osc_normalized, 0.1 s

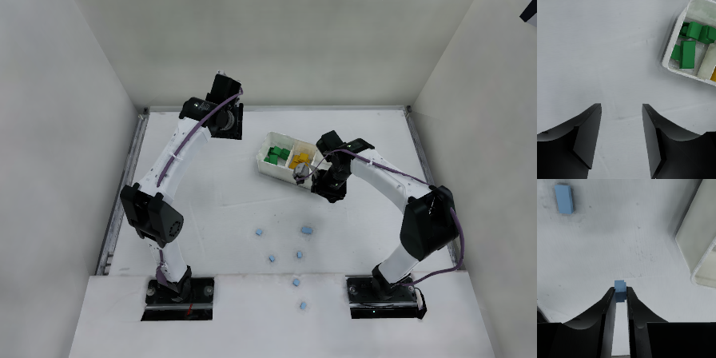R 261 -163 116, 1 23 -97, 99 -14 -2, 10. L 408 158 264, 64 -1 -77, -8 -100 -5, 44. Camera -179 38 963, 52 0 -86, -1 -100 0

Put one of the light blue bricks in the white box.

[0.238, 0.037, 0.028, 0.067, -0.070, -0.079, 1.00, 0.000, 0.000, 0.000, 0.000, 0.000, 0.000, 0.07]
